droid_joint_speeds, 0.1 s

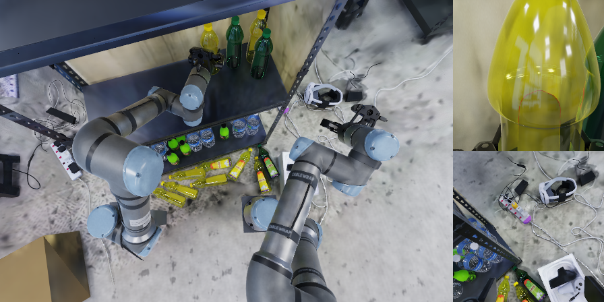R joints -120 -62 -130 -50 100 -1, 302 -578 840, 48 -8 -87, -41 -90 -14, 87. L joints -116 -120 -102 22 101 -4, 672 -115 839, 91 -23 -34, -25 -97 0, 68. Camera 3 -151 1677, 26 -1 -97, -4 -100 0

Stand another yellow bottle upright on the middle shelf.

[0.00, 0.00, 0.00, 0.00, 0.00, 0.00, 0.00, 0.00, -0.04, 0.00, 0.03, 0.00, 0.00, 0.67]
